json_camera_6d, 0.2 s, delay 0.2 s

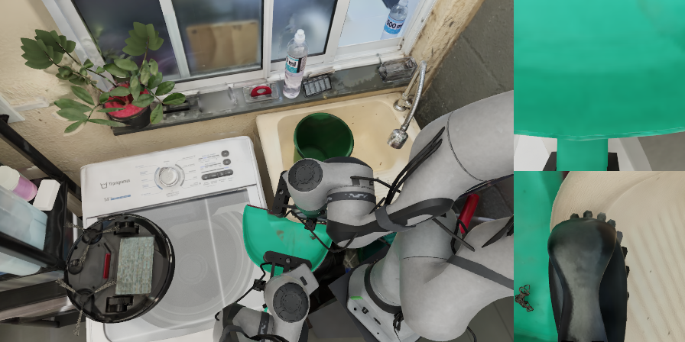R 174 123 964, 22 33 92, 25 -93 27, 12. L 54 341 953, -2 26 96, 97 24 -4, 29. Camera 987, 0 -46 -89
{"right": {"position": [0.174, 0.123, 0.964], "rotation": [-0.941, -0.174, 0.291, 0.255, -0.929, 0.268], "gripper": 0.012}, "left": {"position": [0.054, 0.341, 0.953], "rotation": [0.237, -0.935, 0.262, 0.971, 0.235, -0.039], "gripper": 0.029}}

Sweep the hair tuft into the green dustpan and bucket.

{"right": {"position": [0.172, 0.090, 0.902], "rotation": [-0.941, -0.191, 0.279, 0.270, -0.920, 0.283], "gripper": 0.000}, "left": {"position": [0.054, 0.339, 0.954], "rotation": [0.236, -0.937, 0.257, 0.971, 0.235, -0.038], "gripper": 0.000}}
